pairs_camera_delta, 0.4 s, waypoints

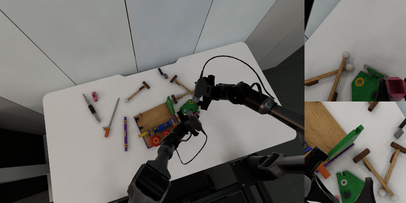R 196 -43 737, -44 -9 89, 23 -97 1, 72. L 216 68 822, 64 -49 59, 60 80 1, 21. Camera 916, 0 -31 -95

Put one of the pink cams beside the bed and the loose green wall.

R: position x=+0 y=+0 z=+0 | L: position x=+21 y=+37 z=+21 rotation rx=-9.4 ry=+2.8 rz=-1.5 grip=-21
